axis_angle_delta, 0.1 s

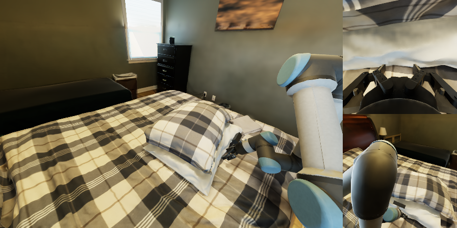R 468 -190 5, 56 11 -82, 19 -98 0, 85. Camera 261 488 644, 65 -57 -51, -64 -77 5

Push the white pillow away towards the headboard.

position: 2.1 0.7 0.0; rotation: -0.05 -0.35 -0.94 0.4
